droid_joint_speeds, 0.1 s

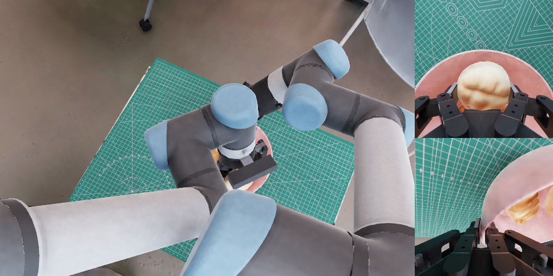R joints -175 -49 86 -101 -56 63, 563 76 90, -41 52 -74, -87 -46 16, 7. L joints -219 -69 119 -140 -100 87, 452 -2 87, -10 -14 -99, -80 59 0, 65. Camera 224 -47 951, 30 16 -94, 47 -88 0

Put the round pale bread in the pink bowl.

[0.00, 0.00, 0.00, 0.00, 0.00, 0.00, 1.00, 0.00, 0.06, 0.01, -0.08, 0.00, 0.00, 0.71]
